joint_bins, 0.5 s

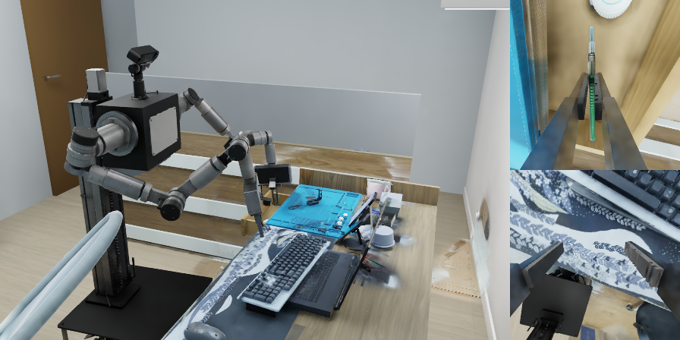R joints 156 -103 -90 -64 -4 118 -6, 598 -171 103, 20 6 -98, 27 -96 -1, 67. L joints -126 -69 144 -101 -35 101 29, 539 311 -17, 12 1 -99, -99 -9 -12, 7. Torso joints 525. Base. Camera 943 -1485 809, -25 90 -34, 96 27 0

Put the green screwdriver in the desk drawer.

128 128 128 128 128 128 128 185 138 126 127 136 137 118 132 0 128 128 128 128
